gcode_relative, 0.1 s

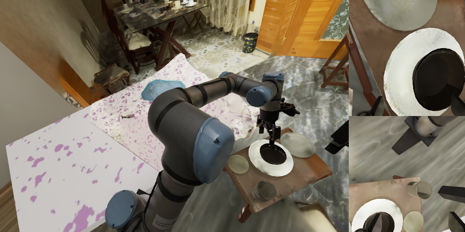R 384 -262 352, -37 16 -91, -61 70 37, 87. L 535 -147 97, -37 -18 -91, -80 -44 41, 87. Camera 70 2 785, 51 41 -75, 41 -89 -20

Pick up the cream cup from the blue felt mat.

T1 G91 G1 X0.0 Y0.0 Z0.0 A0.0 B0.0 C0.0 S87.6
T2 G91 G1 X15.6 Y39.8 Z-3.7 A2.8 B0.1 C2.4 S87.6
